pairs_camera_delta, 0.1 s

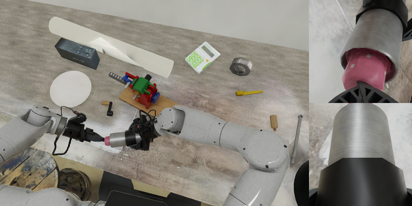R -94 151 941, -70 35 62, -12 -91 39, 68. L -229 158 935, 84 37 40, 32 25 -91, 0. Camera 965, 0 -39 -92

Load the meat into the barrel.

R: position x=+0 y=+0 z=+0 grip=-41 | L: position x=+24 y=-2 z=+0 rotation rx=-0.2 ry=+0.4 rz=+0.3
